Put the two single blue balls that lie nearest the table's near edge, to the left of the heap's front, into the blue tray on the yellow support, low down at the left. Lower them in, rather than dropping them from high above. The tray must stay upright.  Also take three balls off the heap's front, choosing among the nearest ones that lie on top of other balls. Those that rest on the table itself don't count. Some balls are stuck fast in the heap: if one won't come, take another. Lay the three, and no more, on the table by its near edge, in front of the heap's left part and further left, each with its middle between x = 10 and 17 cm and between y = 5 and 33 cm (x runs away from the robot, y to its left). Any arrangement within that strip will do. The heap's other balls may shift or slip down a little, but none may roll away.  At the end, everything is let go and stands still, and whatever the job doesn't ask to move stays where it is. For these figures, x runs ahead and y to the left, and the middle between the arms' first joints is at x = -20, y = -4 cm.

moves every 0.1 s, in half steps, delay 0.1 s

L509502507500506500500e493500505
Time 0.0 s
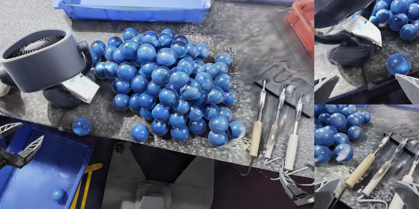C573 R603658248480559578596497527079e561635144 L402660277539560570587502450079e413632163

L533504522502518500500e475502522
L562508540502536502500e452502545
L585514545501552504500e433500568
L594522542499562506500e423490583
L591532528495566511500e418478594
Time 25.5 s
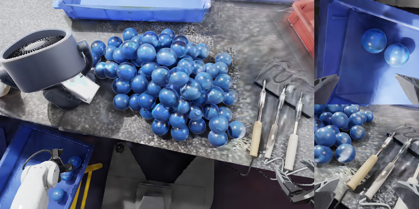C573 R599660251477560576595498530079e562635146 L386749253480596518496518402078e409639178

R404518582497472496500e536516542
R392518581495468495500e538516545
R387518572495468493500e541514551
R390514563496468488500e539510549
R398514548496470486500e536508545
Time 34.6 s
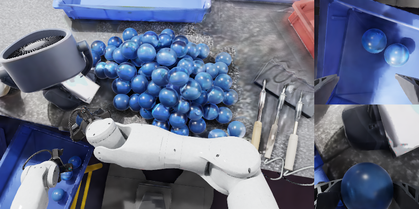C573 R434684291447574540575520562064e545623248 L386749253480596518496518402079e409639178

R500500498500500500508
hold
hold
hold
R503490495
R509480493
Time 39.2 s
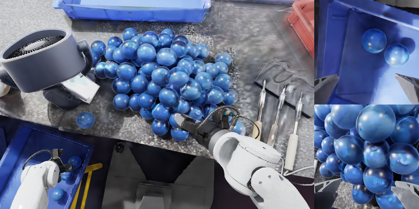C573 R524657284464575556584552484074e594633191 L386749253480596518496518402079e409639178

R494534501
R496534501
R496534499
R496530499
R494530501
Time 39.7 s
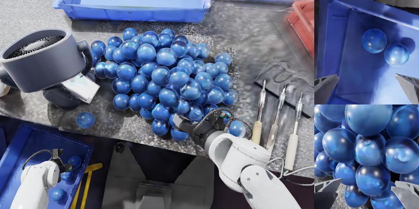C573 R523664285464575556584552484074e592635188 L386749253480596518496518402079e409639178

R492530503
R492532503
R494528503
R493526505
R491526507
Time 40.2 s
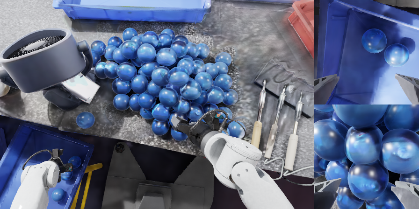C573 R522671286464575555584552484074e591636188 L386749253480596518496518402079e409639178

R491522507
R491520511
R490522515
R488522516
R491512507500500500472
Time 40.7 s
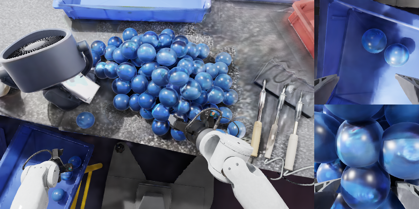C573 R520677289464575555584552484074e588638189 L386749253480596518496518402079e409639178

R496504503500500500472
R500502500498500500481
R500502500498500500481
R500502500500500498482
R501492494
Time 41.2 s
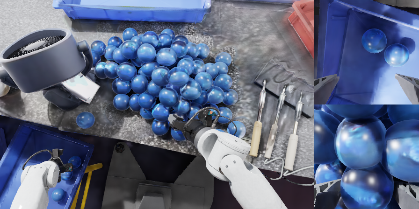C573 R519677289464575555584552484065e587639190 L386749253480596518496518402079e409639178

R500482488
R500476486
R498476488
R493476493
R485476496
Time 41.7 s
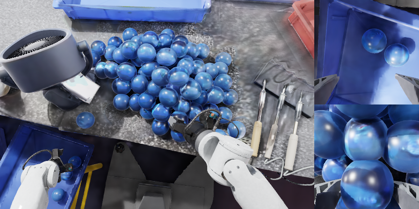C573 R519674286465576555584551483065e588638189 L386749253480596518496518402079e409639178

R479472497
R477470497
R477470497
R477470497
R481478496
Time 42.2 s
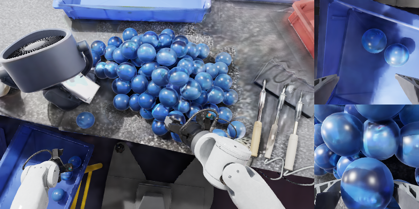C573 R516668285465576555585551483065e586640192 L386749253480596518496518402079e409639178

R482478498
R481476496
R477470497
R477470495
R477470495e503496524
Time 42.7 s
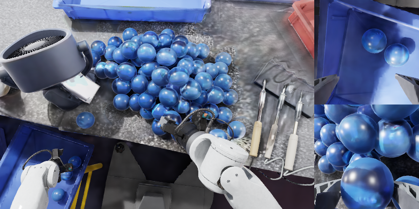C573 R512663284465576555585551483065e584641195 L386749253480596518496518402079e409639178

R477470497e505492525
R486478498
R490486499
R496494501
R498496500
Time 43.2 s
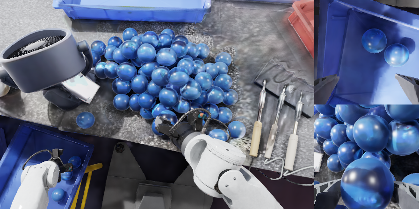C573 R508659283465576555584551483065e584641199 L386749253480596518496518402079e409639178

R498496500
R498496500
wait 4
R492500501500498502490e499500504
R470502504499496506490e494500517
R443508508497494508490e486502534
R418510509497490508490e481500553
R398510508499484508490e475496566
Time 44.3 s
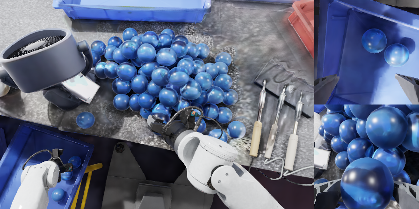C573 R500659284459574553582555486065e582641204 L386749253480596518496518402079e409639178

R385512503501482506490e472490576
R381518500501482504490e467482585
R385526498504480499490e466474589
R397534496507480493490e464466590
R413540498508480487490e464458588
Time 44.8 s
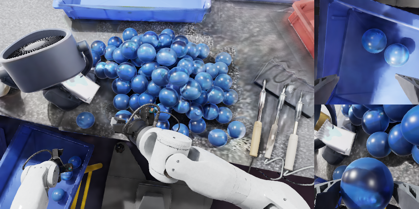C573 R470663284448572546580559499065e574637224 L386749253480596518496518402079e409639178

R430546502512482484490e465452582
R451546509514486484490e468450573
R470546514516488482490e472450560
R485540520516490482490e475456550
R495530519512492486490e483466535
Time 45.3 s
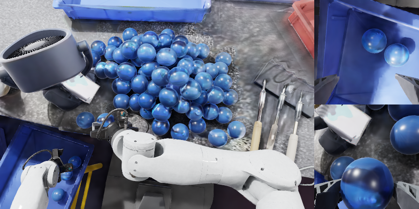C573 R456674285451573547586548515065e566626241 L386749253480596518496518402079e409639178

R500518516509496491490e491478519
R503508510e495490509
R502502502
R502502502
hold
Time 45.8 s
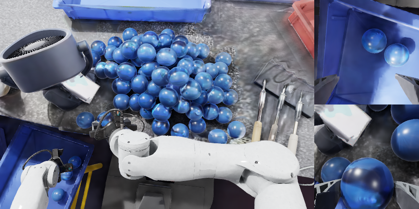C573 R455677287453573550588543520065e564622246 L386749253480596518496518402079e409639178

hold
R500514502
R498526502
R496528499
R497526496
R498526498
R500518498498502500514
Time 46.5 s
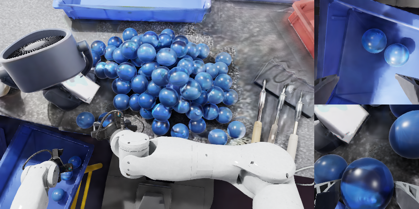C573 R455682288453573550588542520065e563623245 L386749253480596518496518402079e409639178

R500506498498502502510
R498500498498500502506
hold
hold
hold
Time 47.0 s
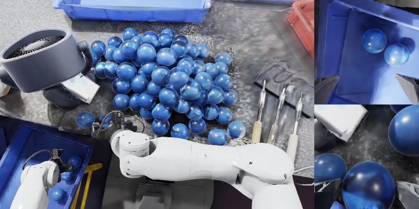C573 R455684288453573550588543519074e563624244 L386749253480596518496518402079e409639178

R507492493
R513482490
R513474492
R511474492
R509478495
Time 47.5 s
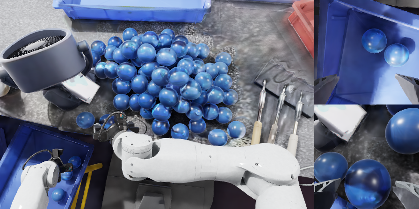C573 R457680286453573549588544519074e565623244 L386749253480596518496518402079e409639178

R509478493
R513476492
R513474492
R513474492
R509478495
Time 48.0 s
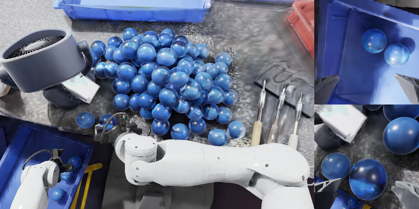C573 R460675284453573549588544519074e569621244 L386749253480596518496518402079e409639178

R504488497
R502496500
hold
hold
R504496499e505504495
R514488498499502506500e519518477
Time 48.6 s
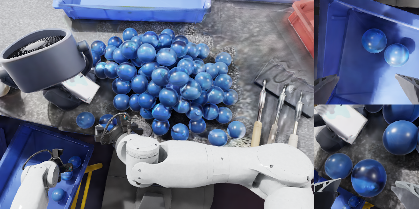C573 R461673283453573549588544519074e571621243 L386749253480596518496518402079e409639178

R528480498496506515500e540534450
R553478501495510519500e554544424
R577476504498514516500e565546402
R603480504502516512500e569538388
R619484498503516506500e570522379
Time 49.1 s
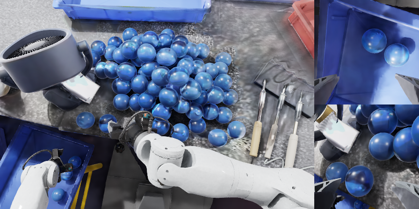C573 R471667284449568552584553514074e580628230 L386749253480596518496518402079e409639178

R630492492504514497500e566506380
R623492485507510491500e558492389
R608496481506508487500e548482409
R580496479505504489500e535478433
R546498486503502492500e521484459
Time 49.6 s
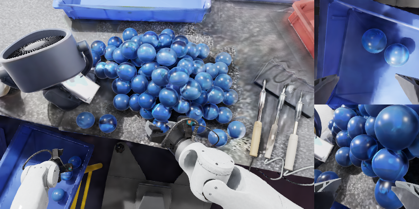C573 R503663282457567561587548509074e596629202 L386749253480596518496518402079e409639178

R519500493e508494483
R504500497
hold
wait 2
R499508508
R500516518
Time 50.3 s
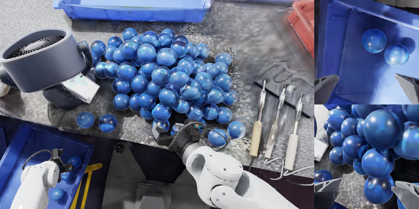C573 R507663281459567562589545509074e599627198 L386749253480596518496518402079e409639178

R501522522
R501522522
R499522522
R499520520
R499520520
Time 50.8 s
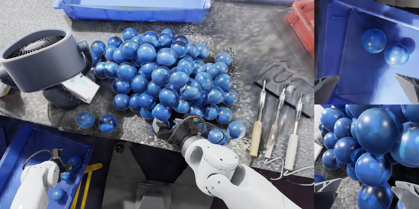C573 R508668287460567562589545509074e597629199 L386749253480596518496518402079e409639178

R497520521
R495520523
R496516517
R496516515
R492518517
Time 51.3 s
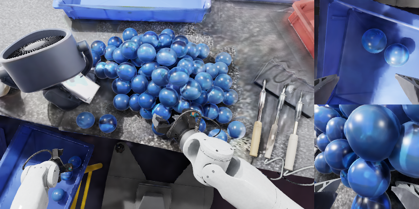C573 R507673291460567562589545509074e594631202 L386749253480596518496518402079e409639178

R492516515
R490516515
R488518518
R488518516
R491512509500500502472
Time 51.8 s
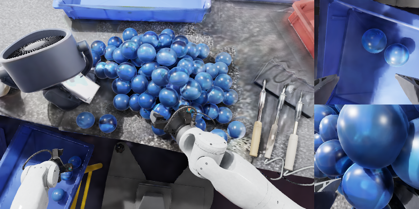C573 R505677295460567562589545509074e591633204 L386749253480596518496518402079e409639178

R496504503500500502472
R498502500500500500479
R498502500500500500480
R498502500500500500480
R501492494
R506484485
R506482485
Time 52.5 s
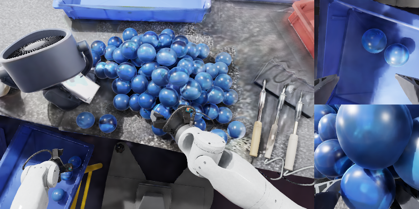C573 R505677295460567562589545509067e591634204 L386749253480596518496518402079e409639178

R505480489
R505474489
R499470492
R494470497
R486472500
